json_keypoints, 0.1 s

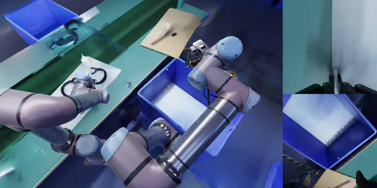R 381 -311 426, 48 2 -88, -1 100 1, 88. L 373 332 26, 0 0 -100, 51 86 0, 9. Camera -152 -41 1056, 49 2 -87, 3 -100 -1
{"right": {"points": [323.7, -313.5, 531.3, 382.1, -365.0, 425.3, 380.5, -257.4, 426.7]}, "left": {"points": [373.4, 331.9, 146.5, 380.2, 344.8, 26.5, 365.5, 320.2, 26.5]}}

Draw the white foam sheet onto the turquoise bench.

{"left": {"points": [372.3, 330.4, 147.5, 376.9, 339.4, 27.5, 366.5, 322.2, 27.5]}}
